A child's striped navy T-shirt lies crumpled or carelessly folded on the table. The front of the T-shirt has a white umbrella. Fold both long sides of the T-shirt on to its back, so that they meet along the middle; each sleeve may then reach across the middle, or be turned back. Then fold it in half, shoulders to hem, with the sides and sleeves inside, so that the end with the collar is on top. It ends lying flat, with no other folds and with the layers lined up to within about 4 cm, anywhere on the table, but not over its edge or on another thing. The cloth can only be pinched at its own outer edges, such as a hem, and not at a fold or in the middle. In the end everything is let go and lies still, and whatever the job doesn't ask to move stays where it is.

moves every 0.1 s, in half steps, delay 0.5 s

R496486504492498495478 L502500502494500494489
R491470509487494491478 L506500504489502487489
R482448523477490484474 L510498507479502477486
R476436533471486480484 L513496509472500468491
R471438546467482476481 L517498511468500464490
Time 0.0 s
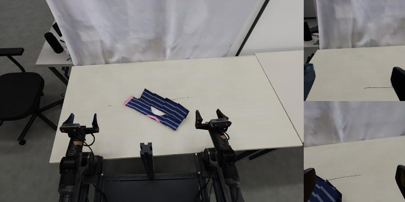C560 R561683345486514598598512512100 L414678338496513599600508503100

R468444554466480474488 L519500513466498462493
R464458562464478474484 L521502515466498462491
R462466568466476474489 L521502515466496464494
R471482546475482484495 L517502511476496474500
R471490548477482486490 L517504511475494476495
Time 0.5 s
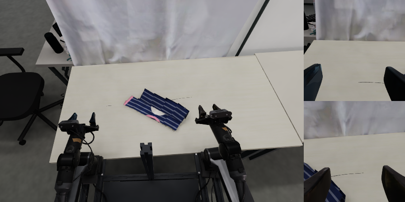C560 R558675349482528594598509516060 L414678339498525597600499503080

R466494556473480484491 L519506515472492474495
R473496546479486487500 L515502513477494480500
R469500550479484487491 L515504513475490482494
R462508558475480484491 L517506515471488480494
R471506548481482487495 L511504513477490482500
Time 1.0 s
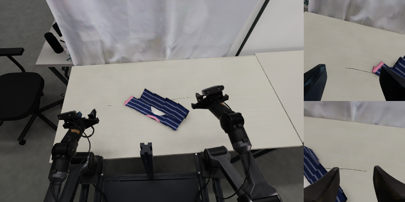C560 R551667360475551582596498530039 L417679342503544590597478508068

R467516548479480487491 L513506515477488484495
R460524554475476486491 L519508517471488482495
R465516544479480491500 L515506515475488484500
R463526544479478491493 L517508515475488486495
R459534545475474488493 L523512516471486484495
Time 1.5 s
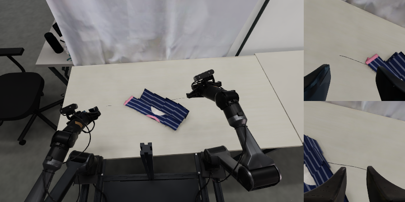C560 R545667372472566569591496540024 L421680344506559581592466518060

R465530538481478491500 L519510513475486486500
R462538536479478491493 L521512513473484486494
R457546537475474490494 L525516516471482486495
R464538528478478493500 L521514513475486488500
R464546524476476492500 L523516514473482490494
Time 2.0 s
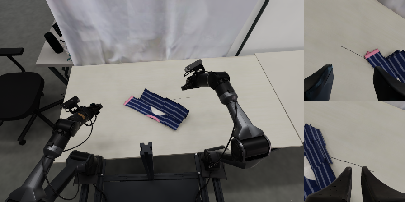C560 R539671382470579554585497553009 L423681348506571570587462531052

R462554524474474492500 L527520516468480492494
R469542518480478495500 L521516511474482492500
R469552512476476494500 L523520512474480494500
R465562510478476497500 L527524514470478496500
R472548506484480497500 L523518512476482496500
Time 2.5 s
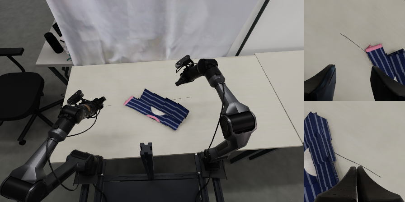C560 R532680390468588535576501565000 L427683351506582557580462547044

R482528499490488499500 L512512503486490499500
R492506497496494500500 L504506498494496500500
R494496498 L504502496
R496498498 L504502498
R496498498 L502502498
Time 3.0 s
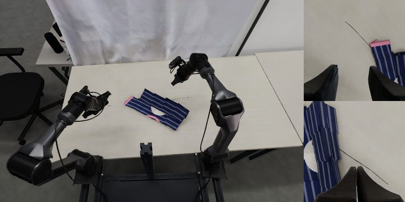C560 R526691394468593517566509574000 L432688354503591541571469564040

R496500498
hold
hold
hold
hold
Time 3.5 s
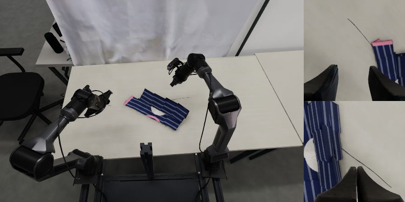C560 R525693394468594514564511576000 L433689355502593538569471567040

hold
R489510487496498498500
R478522472494496494500
R467538456491494487500
R463552446487496483500
R467550452489498483500
R469550452491498483500
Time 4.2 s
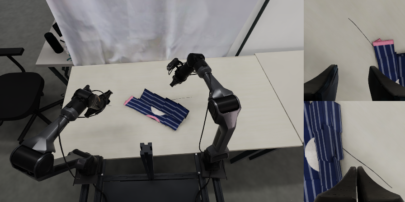C560 R524693393468594513563511577000 L433689354502593537569472567040

R471554450493496482500
R475552452495496482500
R477556448495496480500
R479556447497496480500
R481554449497496480500
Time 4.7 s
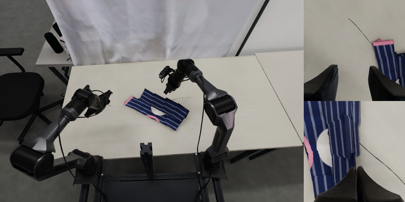C560 R516700383474597504559513580000 L433689354502593537569472567040

R485554453499496482500
R491552457501496484500
R494548464501496486500
R498540470501496488500
R499528482503498490500
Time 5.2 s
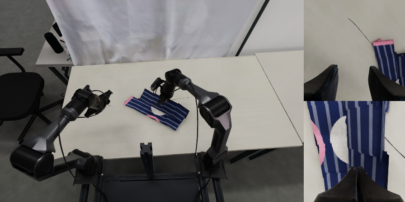C560 R509710371487599497555510583000 L433689354502593537569472567040

R503526488503500492500
R505526492502500494500
R504526494
R504524494
R504522494502500496500
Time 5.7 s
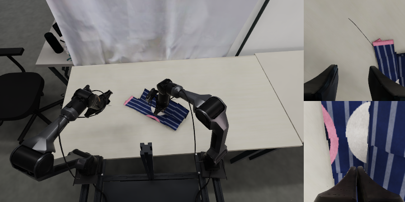C560 R507719362496600495552506585000 L433689354502593537569472567040

R504522494
R504522494502500494500
R506518496
R506512500
R506508502
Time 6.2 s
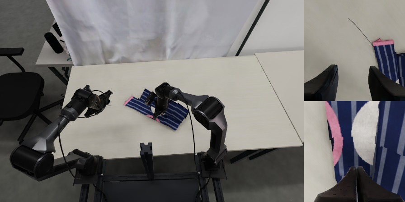C560 R506723360499600495551505586000 L433689354502593537569472567040

R506506502
R506506502
R506506502
R506504502
R504504502
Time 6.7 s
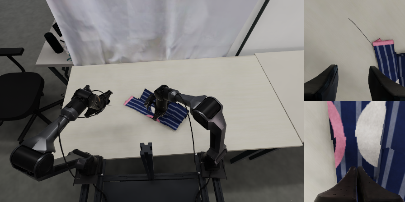C560 R506725358501600495550504587000 L433689354502593537569472567040

hold
R502506500
R500512500
R500514500
R500516500
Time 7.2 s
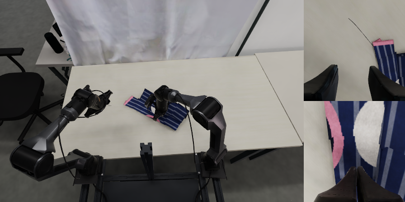C560 R507726359501600496551502586000 L433689354502593537569472567040

R500516500
R500514500
R500514500
R500514500
R500514500
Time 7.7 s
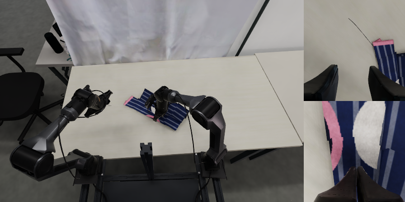C560 R507728359501600497551502586000 L433689354502593537569472567040

R500514500
R500516500
R500514502
R500514502
R500516500
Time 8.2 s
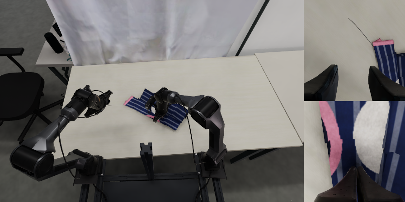C560 R507731359501600497551502586000 L433689354502593537569472567040

R500518500
R500500500
hold
R500500500
R500498500
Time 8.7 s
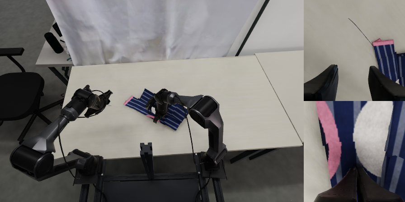C560 R507733359501600497551502586000 L433689354502593537569472567040

R500496500
R500494498
R500494498
R495498492
R487500485500502500500
R476498474500506500500
R466498462500510500500
R451500453498518502500
R441500450498524502500
R437498456498532502500
R436498460498536502500
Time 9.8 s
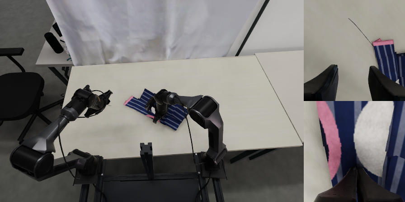C560 R506733358502600498551501586000 L433689354502593537569472567040

R454500471498528500500
R460500475498526500500
R463500480498524500500
R465500480498522500500
R469500482496518500500
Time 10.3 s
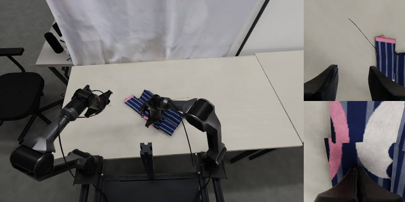C560 R497733351502600499563500578000 L433689354502593537569472567040

R479500485496512500500
R481500487496510500500
R481500487498512500500
R479500487498512500500
R479500487498512500500
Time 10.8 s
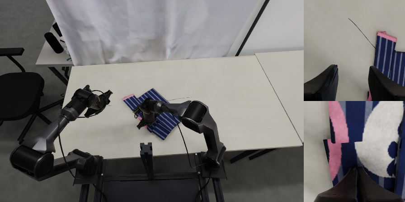C560 R488733347501600500576499565000 L433689354502593537569472567040

R481500489496510500500
R487500491496506500500
R491502491
R493502491
R495500492
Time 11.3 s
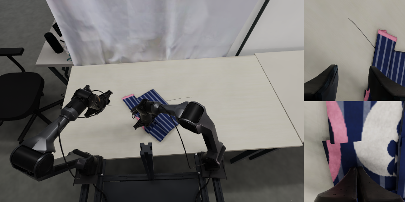C560 R485733346501600500580499559000 L433689354502593537569472567040

R495500492
R494500494
R494502494
R498502496
R500500496
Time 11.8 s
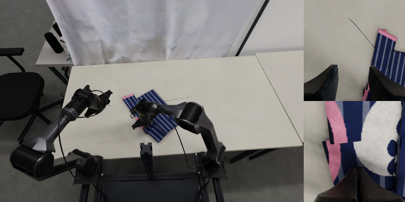C560 R484733345502600499582499557000 L433689354502593537569472567040

hold
hold
hold
hold
hold
hold
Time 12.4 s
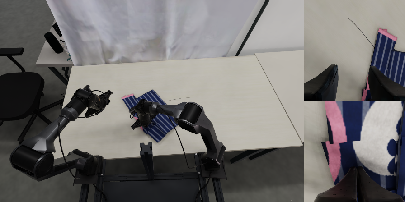C560 R483733345501600498582500557000 L433689354502593537569472567040

R504478506502502500514 L507482509
R507454512502502502507 L515462517
R518434525504506506505 L528452534
R525416542505508510500 L537456543
R531414554507510512500 L541462547500500500500
R546426561509512513505 L545474549
R556438564511512513505 L549482551500502502500
R564446562511514513500 L551488553
R570450559511514513500 L553496552
R571448555511514513500 L555500550498500502500
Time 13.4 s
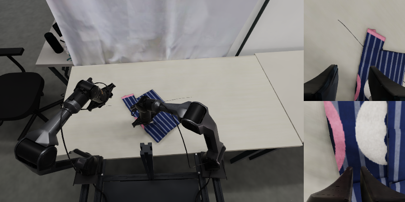C560 R485725346500600498584501554008 L438681361503593537569471567040

R569446553513512513500 L555504548
R571446549515512513508 L557510546498500504500
R575448547515514513508 L559516542
R577450543517514511500 L560520540
R582452539517514511500 L560524536500500504500
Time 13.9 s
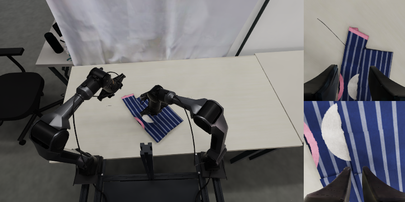C560 R497715356493600502589505546013 L450678372503593537570471566040

R584454536517514509500 L560526534
R584454532517514509500 L560528532500500504500
R587456526519516509507 L560532528
R589458522522516507507 L558536526500500504500
R589462518522516507500 L559538524
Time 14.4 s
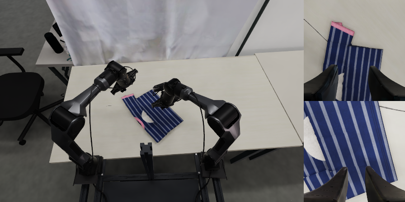C560 R511707363487599509592509538020 L463682381503594535571473566040

R591464514522516505500 L557540520500500504500
R592466508522516503500 L557542516
R592466504524518504500 L557544514
R592470498524518502509 L555546510500500504500
R593472494524520500509 L554548507
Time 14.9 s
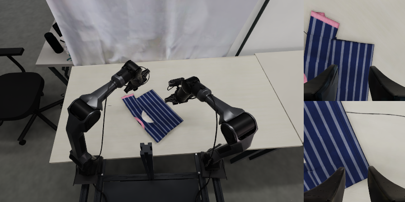C560 R528700366484597519595511528027 L477690387502594534571475565040

R591474492524520500500 L552548507
R591478486526520498500 L552550505502500504500
R590482480526520496500 L550552503
R588484476526520494500 L548554499
R584486471525522492500 L546554497502500504500
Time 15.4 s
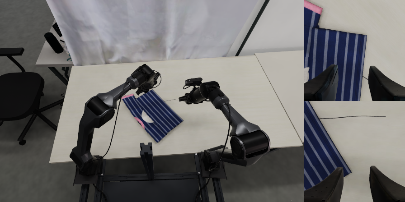C560 R545695365484594531598511517034 L490700390501594533572477565040

R574490471525520490500 L538550496
R564490474523518489500 L532542498
R555490480519516491500 L526532500
R543488489514512493500 L520520503504500502500
R535490490514510493500 L516514503
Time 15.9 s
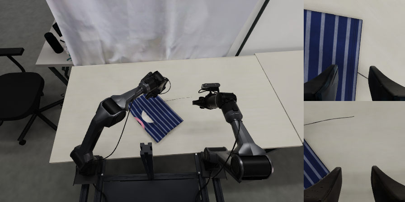C560 R562694360490589545600509504036 L501713390499595532573479565040

R531492492513508491500 L510512501
R529492492513508491500 L508512501
R526490494512508493500 L508512503
R526490494510508493500 L508512503
R526490494511508491500 L508510505
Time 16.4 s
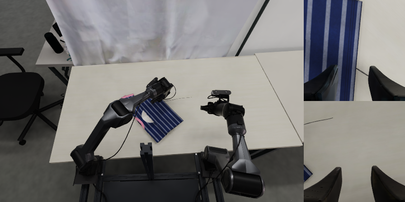C560 R572694354499585553600505494036 L507722388497595531574481565040

R524490494510508493500 L510510505502500500500
R522490497510506493500 L506508504
R518490501509504493500 L504502504
R514488503508502495500 L502496502
R512488503508502495500 L500492502
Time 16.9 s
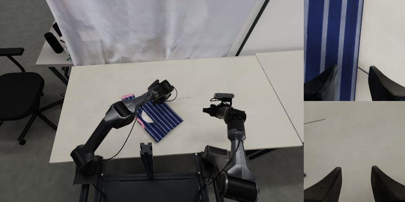C560 R575695352503583555599504490036 L509726387496595531574482565040

R512488503506502494500 L500492502
R512488503506502494500 L500492502
R510490503506502496500 L500492502
R508492503 L498494502
R504496502 L498494502
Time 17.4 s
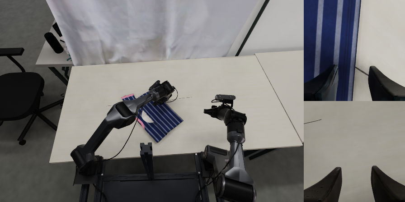C560 R577695351505582557599503488036 L510728388496595531574482565040

L498496500
L500496500
hold
hold
hold
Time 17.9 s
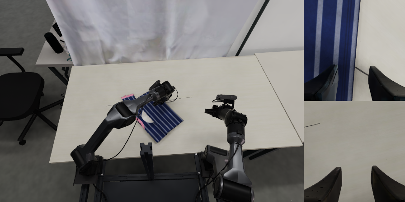C560 R578694351507580559599501487036 L510728388496595532574481565040

L502504498500502500500
L506510498500504500500
L510514499500506500500
L508514501500506500500
L506520500
L504526502
L504530502
L504532500
L502534500
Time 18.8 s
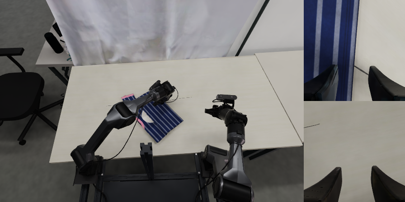C560 R578694351507580559599501487036 L510727388496595532574481564040

L502534500
L502534502
L502534502
L502532502
L502532500
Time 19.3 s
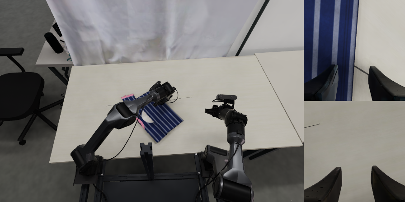C560 R578694351507580559599501487036 L511729388497595532575481564040

L502534500
L502534500
L500534500
L500538500
L500500500500500500500
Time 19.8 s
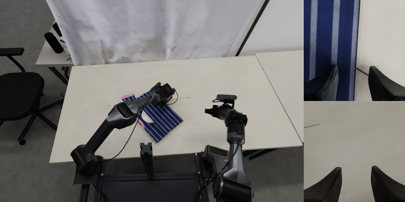C560 R578694351507580559599501487036 L511733388497595532575481563040

L500500500
L500504500
L502504500
L502506500
L502510500
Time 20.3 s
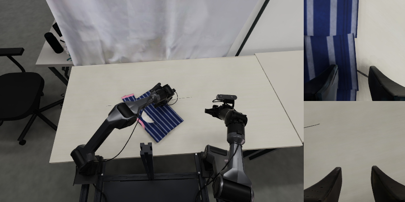C560 R578694351507580559599501487036 L511734388497594533575480563040

L502512500500500500470
L502514500500500500470
L500514500500500500473
L500514500500500500487
L498514500500500500489
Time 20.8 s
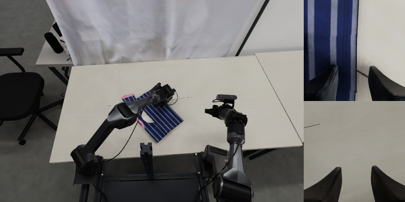C560 R578694351507580559599501487036 L511733388497594533575480563040

L500514500500502500489
L500512500500502500489
L500510500
L500510500
L498508500
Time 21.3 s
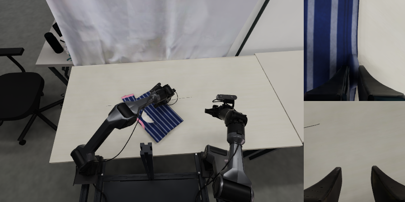C560 R578694351507580559599501487036 L511734388497594533575480563012

L498506500
L498506500
L498506500
L498506500
L498506500
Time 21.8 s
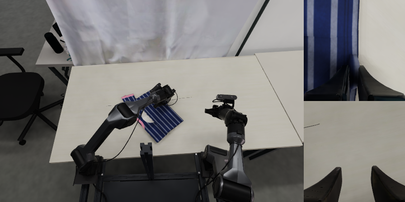C560 R578694351507580559599501487036 L511734388498594534575479563012

L498506500
L498506500
L492484493
L485462489
L473426480502500496490
L466390474507500490490
L466364474509502489490
L469354476511504487490
L473358478515508483490
L477364478518510477490
L489376485522512467490
L499384492527512462490
